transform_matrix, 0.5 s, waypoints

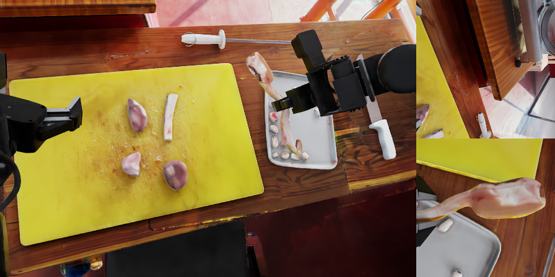R 406 -179 79, 19 11 -98, 38 -92 -3, 25. L 356 323 218, 78 -23 -58, -27 -96 2, 107. Camera 142 185 705, 26 -25 -93, -6 -97 24
right matrix: 0.904 0.383 0.192 0.406 0.368 -0.923 0.109 -0.179 0.219 -0.028 -0.975 0.079; gripper: 0.025
left matrix: 0.567 -0.266 0.780 0.356 -0.142 -0.964 -0.225 0.323 0.812 0.017 -0.584 0.218; gripper: 0.107

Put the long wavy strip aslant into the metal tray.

right matrix: 0.882 0.463 0.090 0.381 0.460 -0.886 0.049 -0.279 0.102 -0.002 -0.995 0.075; gripper: 0.023
